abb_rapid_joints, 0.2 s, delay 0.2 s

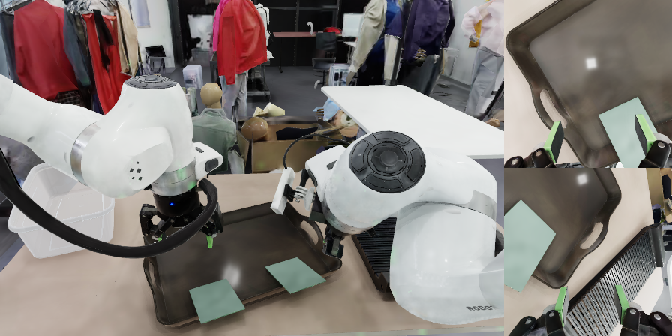R joints 1 -36 46 -161 -25 160 1, 374 -145 133, 66 -9 -75, 69 -32 65, 59. L joints -14 -17 -23 -149 -2 142 -33, 375 144 94, 17 -3 -98, -1 -100 3, 87. Camera -135 33 533, 89 -3 -46, -4 -100 0
T_ROB_R: MoveAbsJ [0.6,-35.8,46.3,-161.4,-24.8,159.8,1.4], vmax, fine, tool0;
T_ROB_R: g_MoveTo 59.4;
T_ROB_L: MoveAbsJ [-14.4,-16.9,-22.7,-148.7,-2.0,142.0,-32.8], vmax, fine, tool0;
T_ROB_L: g_MoveTo 87.5;

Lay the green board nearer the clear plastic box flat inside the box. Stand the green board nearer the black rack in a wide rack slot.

T_ROB_R: MoveAbsJ [1.8,-41.2,60.7,-160.6,-29.6,150.7,4.9], vmax, fine, tool0;
T_ROB_R: g_MoveTo 50.9;
T_ROB_L: MoveAbsJ [-15.8,-12.9,-26.4,-143.8,-8.0,132.7,-47.9], vmax, fine, tool0;
